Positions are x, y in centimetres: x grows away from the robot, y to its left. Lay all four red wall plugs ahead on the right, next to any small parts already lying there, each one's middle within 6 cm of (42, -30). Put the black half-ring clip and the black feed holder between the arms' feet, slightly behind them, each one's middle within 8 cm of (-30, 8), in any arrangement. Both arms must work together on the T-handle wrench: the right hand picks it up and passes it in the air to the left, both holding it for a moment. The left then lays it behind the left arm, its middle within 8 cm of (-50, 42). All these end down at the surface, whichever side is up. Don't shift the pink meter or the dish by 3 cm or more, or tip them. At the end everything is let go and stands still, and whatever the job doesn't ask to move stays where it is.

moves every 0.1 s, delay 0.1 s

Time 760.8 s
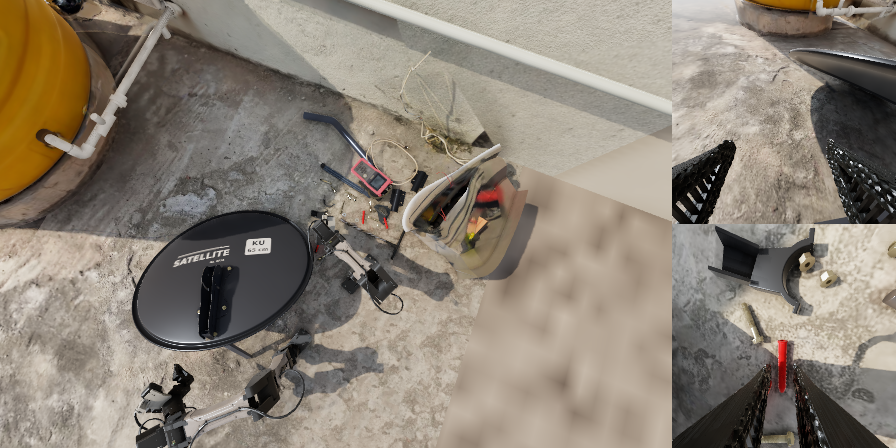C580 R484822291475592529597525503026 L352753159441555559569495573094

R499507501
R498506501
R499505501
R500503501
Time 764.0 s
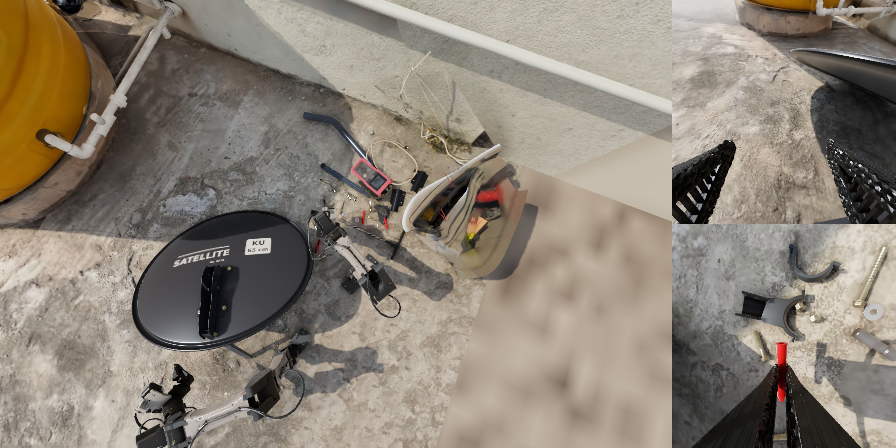C580 R485812301475591534597525505009 L352753159441555559569495573094

R484460536503482501491
R479470537503483500491
R476477535503485500491
R475480534504487500491
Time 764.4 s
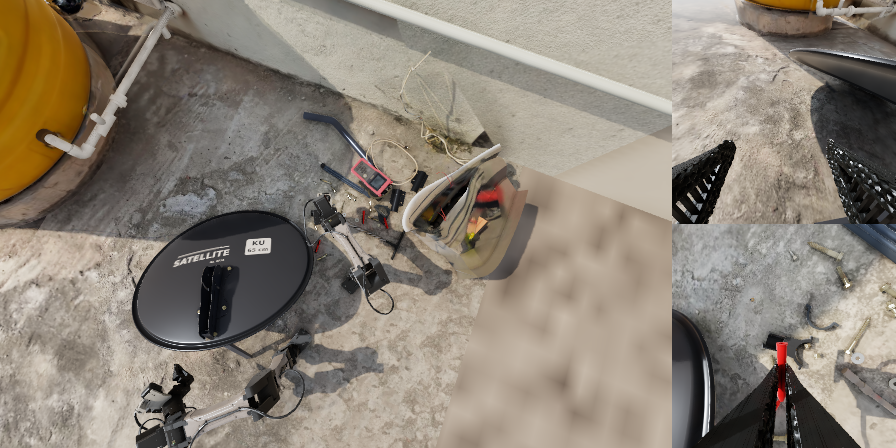C580 R480802314471589534595524518009 L352753159441555559569495573094

R474484534504490499491
R472485535505491499491
R471487535505492499491
R471489536505493499491
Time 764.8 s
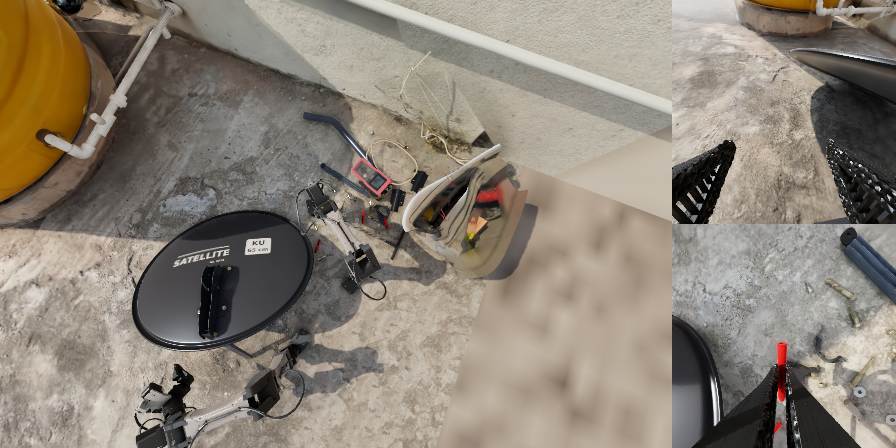C580 R473801326470589534594521527009 L352753159441555559569495573094

R470491536506493498491
R470492537507493498491
R471495537507493497491
R471497538508492497491
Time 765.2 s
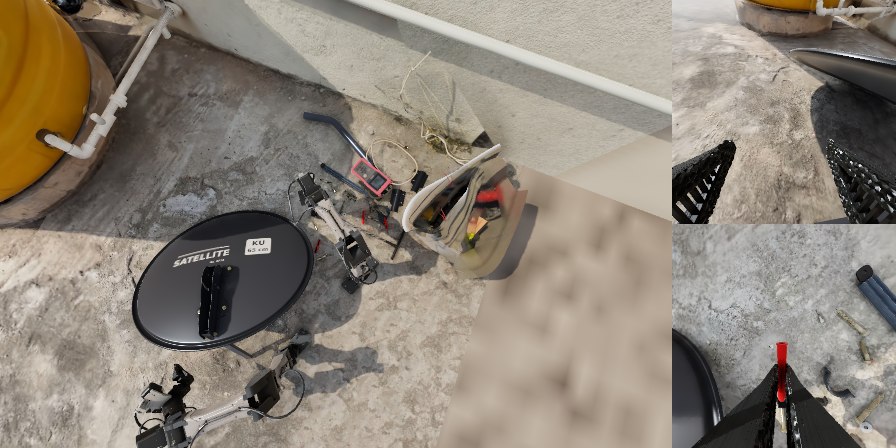C580 R464802337470589535593518533009 L352753159441555559569495573094

R471498539508492497491
R472501539509492497491
R472502540509491497491
R472504539510491497491
